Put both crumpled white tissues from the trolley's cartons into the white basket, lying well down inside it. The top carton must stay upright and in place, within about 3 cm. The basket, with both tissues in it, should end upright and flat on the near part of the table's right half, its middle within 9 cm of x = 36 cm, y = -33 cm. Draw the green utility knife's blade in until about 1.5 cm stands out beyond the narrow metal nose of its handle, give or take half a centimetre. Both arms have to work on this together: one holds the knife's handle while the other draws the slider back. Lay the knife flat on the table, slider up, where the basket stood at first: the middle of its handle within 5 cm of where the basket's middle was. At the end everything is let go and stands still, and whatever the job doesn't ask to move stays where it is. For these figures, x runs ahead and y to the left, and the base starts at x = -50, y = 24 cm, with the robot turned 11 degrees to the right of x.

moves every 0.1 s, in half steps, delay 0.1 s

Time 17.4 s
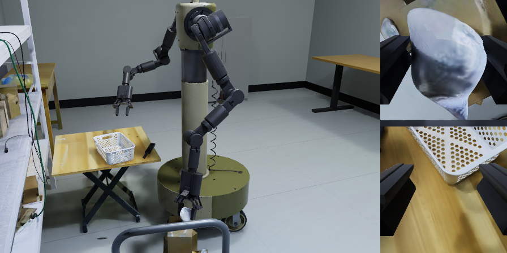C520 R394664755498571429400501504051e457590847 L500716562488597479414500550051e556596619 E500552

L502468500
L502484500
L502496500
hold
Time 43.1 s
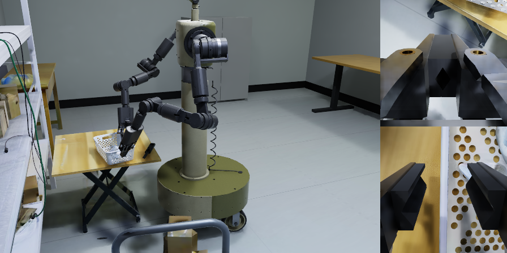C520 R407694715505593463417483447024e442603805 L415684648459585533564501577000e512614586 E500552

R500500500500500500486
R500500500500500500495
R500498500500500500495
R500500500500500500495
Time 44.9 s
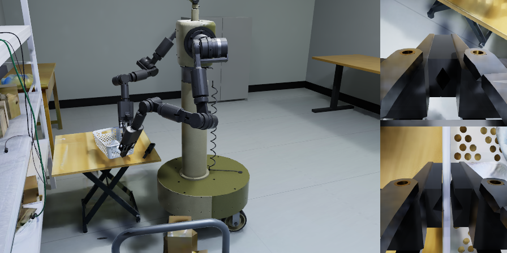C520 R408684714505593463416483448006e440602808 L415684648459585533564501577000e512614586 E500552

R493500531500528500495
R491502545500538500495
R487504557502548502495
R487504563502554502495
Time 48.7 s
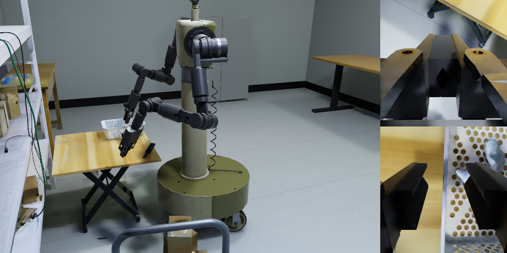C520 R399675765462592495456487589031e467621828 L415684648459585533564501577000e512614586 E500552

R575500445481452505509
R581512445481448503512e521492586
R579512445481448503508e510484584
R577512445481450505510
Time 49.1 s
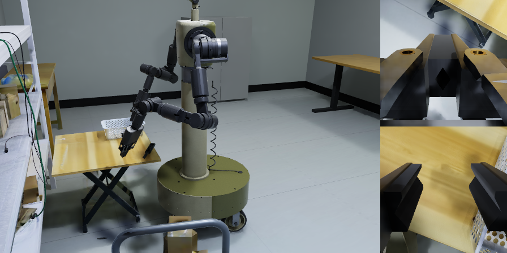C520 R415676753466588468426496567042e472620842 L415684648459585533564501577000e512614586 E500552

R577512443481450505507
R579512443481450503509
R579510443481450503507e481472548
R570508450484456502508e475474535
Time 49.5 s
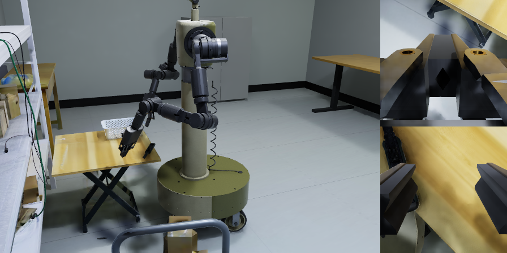C520 R431679742477582448408500539049e472616853 L415684648459585533564501577000e512614586 E500552

R557506456486462502506
R539504469490474502506
R527504482492482501500
R513502492496492499500
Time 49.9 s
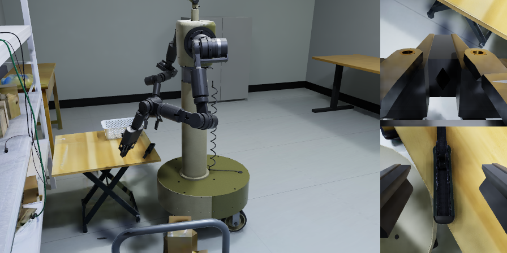C520 R442680734491576436401501515056e469613857 L415684649459585533564501577000e512614586 E500552

R504500499
hold
hold
hold
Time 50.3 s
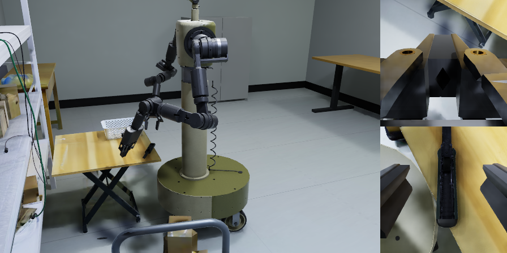C520 R442680734492576435401501513056e469613858 L415684649459585533564501577000e512614586 E500552

R500510502
R499522504
R499546508504500501500
R500564510506500499500
R502574512506502499500
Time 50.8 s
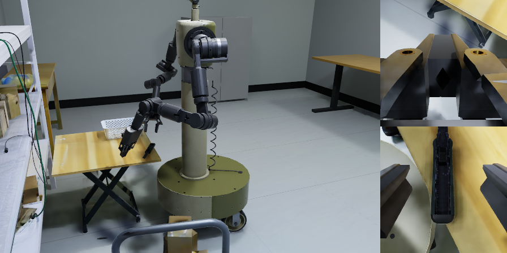C520 R441689735491577437401500513056e470614857 L415684649459585533564501577000e512614586 E500552

R500578510506502499500
R501566506
R500550502
R502534498
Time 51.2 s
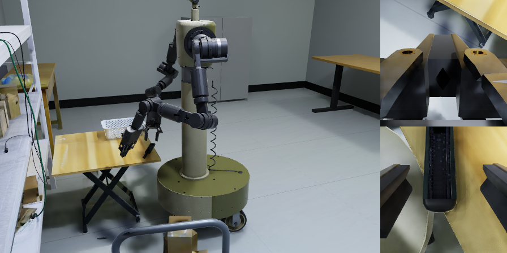C520 R441702737491579439401500514056e471615854 L415684649459585533564501577000e512614586 E500552

R502528498
R500514498
hold
hold
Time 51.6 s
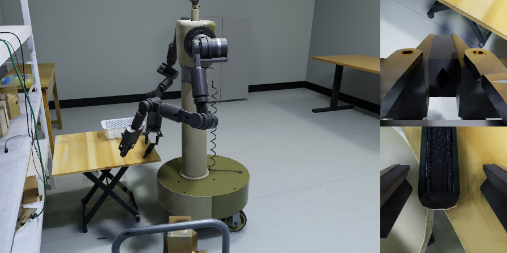C520 R441707737491579440401500514056e472616853 L415684649459585533564501577000e512614586 E500552

hold
hold
R500500500500500500460
R500500500500500500460
R500500500500500500460
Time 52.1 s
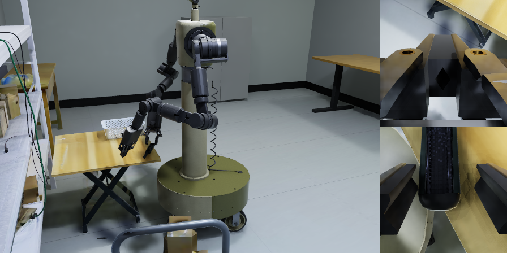C520 R441707737491579439401500514041e472616853 L415684649459585533564501577000e512614586 E500552

R500500500500500500467
R500498500500500500467
R500498500500500500467
R500492502
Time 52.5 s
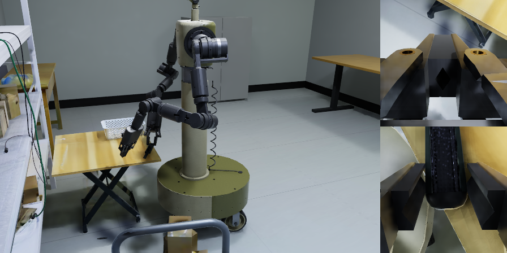C520 R441707737491579439401500514034e472616853 L415684649459585533564501577000e512614586 E500552

R500482500
R500472500
R500468502
R500468500
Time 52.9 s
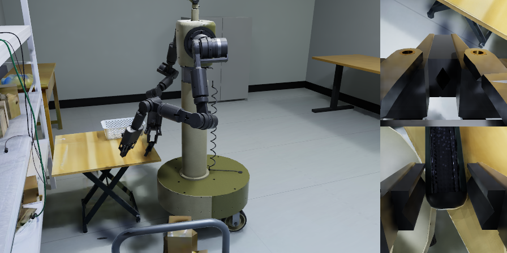C520 R442702736492579439401501514034e472616854 L415684649459585533564501577000e512614586 E500552

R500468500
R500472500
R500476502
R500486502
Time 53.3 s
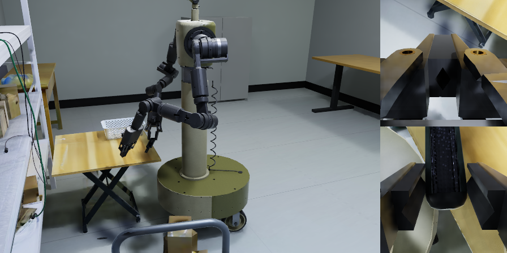C520 R443697736492579439401501514033e472615855 L415684649459585533564501577000e512614586 E500552

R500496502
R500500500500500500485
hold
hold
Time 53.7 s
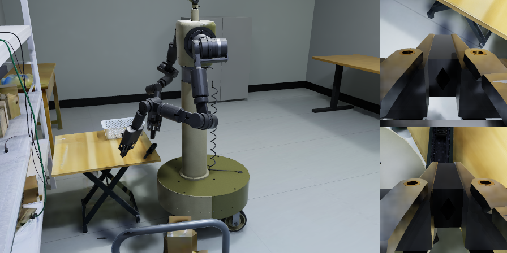C520 R443696737492579439401501514000e471615856 L415684649459585533564501577000e512614586 E500552

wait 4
R502502498500502500540
R506504499500504500540
R508506499500504500540
R509508497500504500532
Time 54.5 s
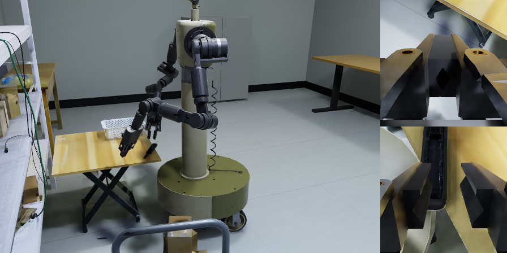C520 R443697737490579440401500516038e473615855 L415684649459585533564501577000e512614586 E500552

R507506497500504500518
R508506499500504500510
R504514499
R502522498
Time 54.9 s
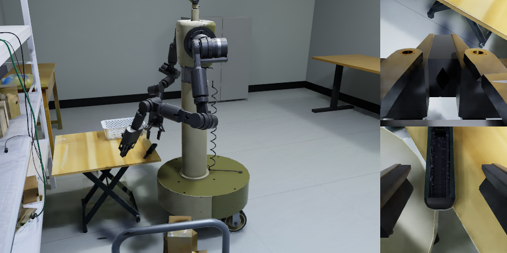C520 R444698736489579440402500519055e475616855 L415684649459585533564501577000e512614586 E500552

R500528500
R500530500
R502528500
R502524498
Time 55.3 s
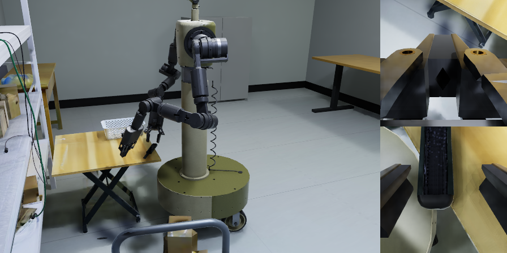C520 R443704737488579440402500519055e476617853 L415684649459585533564501577000e512614586 E500552

R502516498
R500512498
R500506500
hold
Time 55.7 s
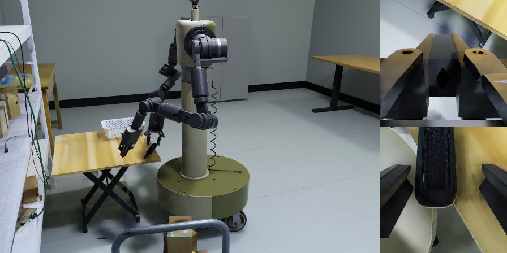C520 R444707736488579440402500519055e476618852 L415684649459585533564501577000e512614586 E500552

hold
hold
R503498494
R508500489
R510500489
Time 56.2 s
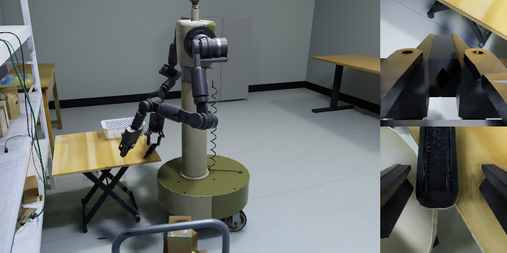C520 R444707736488579440402500519055e476618852 L415684649459585533564501577000e512614586 E500552

R507500491
R505500497500500500460
R502498500500500500460
R500498500500502500460
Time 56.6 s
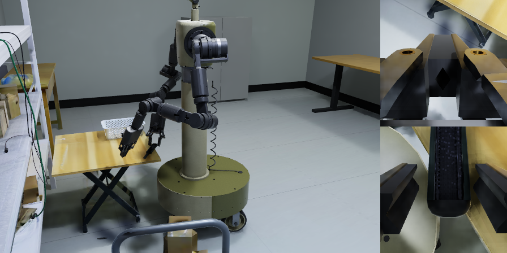C520 R446707734489579439402500518040e477618851 L415684649459585533564501577000e512614586 E500552

R500500500500502500467
R500500500500500500467
R500500500500500500467
hold
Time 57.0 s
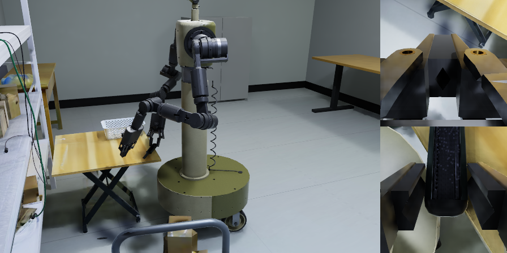C520 R446707734488579440402500519034e477619851 L415684649459585533564501577000e512614586 E500552

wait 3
R494490499
R490480497
R479472491
R471470490
R462468486
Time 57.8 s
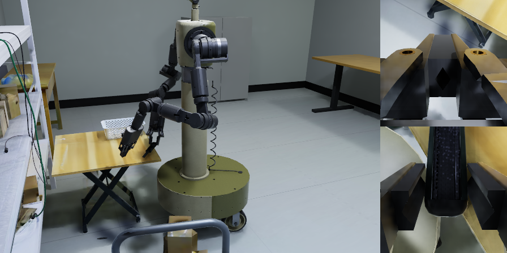C520 R444704733489579440402501519034e476618850 L415684649459585533564501577000e512614586 E500552

R458468484
R464474484
R472480488
R485490494
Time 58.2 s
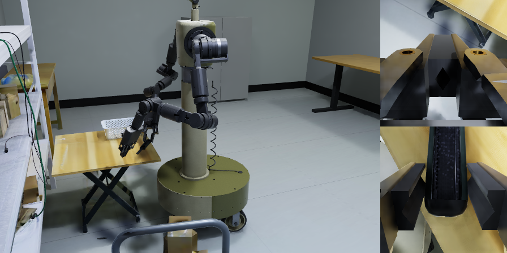C520 R437698730489579440402500519034e471618848 L415684649459585533564501577000e512614586 E500552

R496496499
hold
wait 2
R485500492500502500490
R472500486500504500490
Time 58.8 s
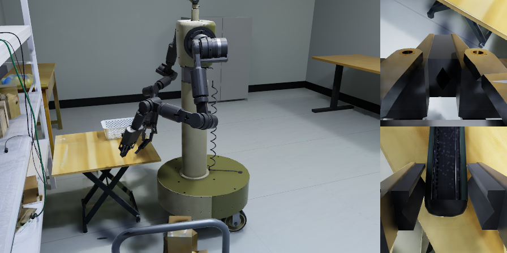C520 R435698730489579440402501519034e469618847 L415684649459585533564501577000e512614586 E500552

R443502473500510500490
R418502464500516500490
R398500452500520500490
R389502447500522500490
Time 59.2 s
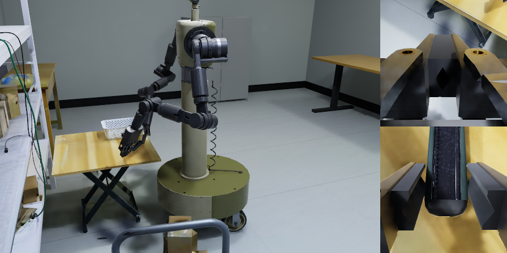C520 R422699724484580442404501528034e466618838 L415684649459585533564501577000e512614586 E500552

R393504446498522500490 L496500512500496500500
R398506450498520502490 L491498523
R434522468500512502490 L483494548500492500500e478518539
R468536481 L478492565500488500500
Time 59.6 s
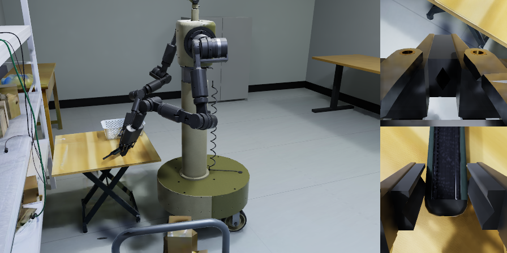C520 R400701715475579444409500542034e460618822 L415684652459585532561500579000e511616591 E500552

R491538493 L474490577500488500500
R499530496e509502479 L472490579500486500500
R500514498e510502487 L472490581500486502500
L472490581500486502500
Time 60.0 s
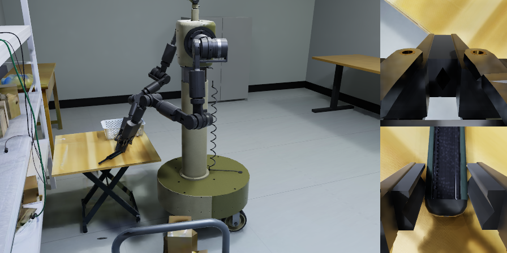C520 R396707713473579445410499543034e459617816 L409683670456585527552500586000e505622608 E500552

L474490577500486500500
L475490575500488500500
L479492556500492500500
L486492536500494500500
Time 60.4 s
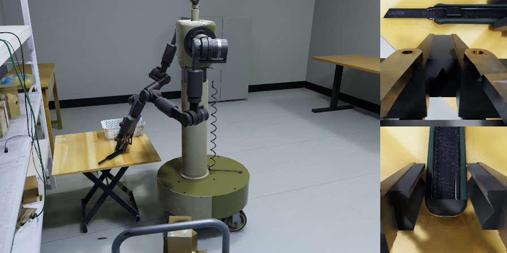C520 R396707713473579445410499543034e459617815 L404681685453585524544499590000e500624623 E500552

L494496515
L499498506
hold
hold
